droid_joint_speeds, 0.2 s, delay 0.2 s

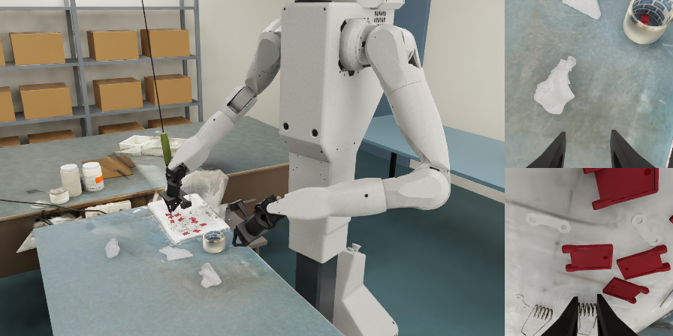R joints 31 -45 -2 79 59 0 53, 214 -646 28, -3 -28 -96, 100 2 -4, 15. L joints 10 33 -56 -100 -1 29 37, 360 -59 160, 6 -66 -75, -100 -9 -1, 34. Torso joints -65. Base. Head -55 55. Camera 1243 872 882, -67 -66 -34, -70 71 0

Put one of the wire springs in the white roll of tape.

[0.19, -0.05, -0.18, 0.28, -0.09, -0.03, 0.16, 1.00, 0.00, 0.00, 0.00, 0.00, 0.00, 0.00, 0.00, 0.62, 0.000, 0.000, 0.000, 0.00, 0.00, 0.00]
